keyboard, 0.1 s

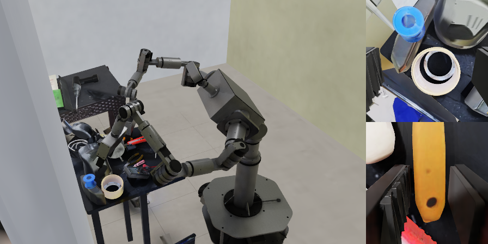R -305 1232 1639, -18 98 3, 15 0 99, 29. L -340 1025 1216, -40 91 15, 36 1 93, 68. Base. Camera 1246, 0 56 83, 100 0 0

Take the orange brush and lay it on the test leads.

R> r2 x4 L> x1
